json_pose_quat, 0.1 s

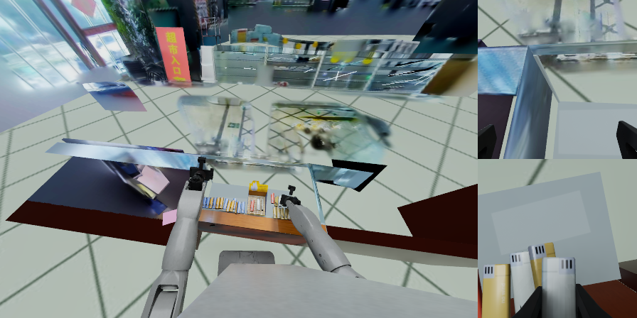R 485 -268 46, 44 -11 -89, -30 -95 -3, 24. L 596 293 277, 79 9 -61, -2 -99 -17, 89. Base. Camera 160 60 1003, 58 1 -81, 1 -100 -1
{"right": {"position": [0.485, -0.268, 0.046], "rotation": [0.023, 0.961, -0.149, 0.232], "gripper": 0.024}, "left": {"position": [0.596, 0.293, 0.277], "rotation": [0.070, -0.897, 0.046, -0.435], "gripper": 0.089}, "base": [0.000, 0.000, 0.000]}

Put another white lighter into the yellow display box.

{"right": {"position": [0.464, -0.258, 0.068], "rotation": [0.020, 0.960, -0.121, 0.250], "gripper": 0.000}}
